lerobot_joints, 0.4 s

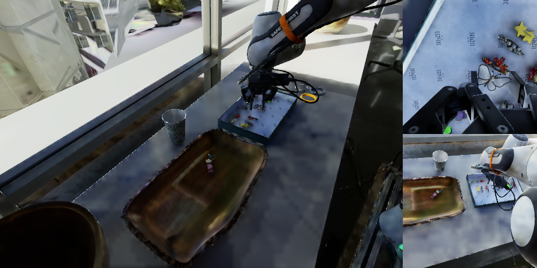R joints 6 18 -17 -120 5 137 34, 568 -113 66, -2 -2 -100, 75 66 -3, 43. Camera 203 568 574, 54 -53 -66, -72 -69 -4
{"j1.pos": 5.8, "j2.pos": 18.4, "j3.pos": -17.1, "j4.pos": -119.7, "j5.pos": 5.5, "j6.pos": 137.2, "j7.pos": 34.0, "grip.pos": 48}

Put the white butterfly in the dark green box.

{"j1.pos": 4.0, "j2.pos": 20.6, "j3.pos": -16.9, "j4.pos": -116.6, "j5.pos": 7.7, "j6.pos": 137.4, "j7.pos": 32.3, "grip.pos": 3}
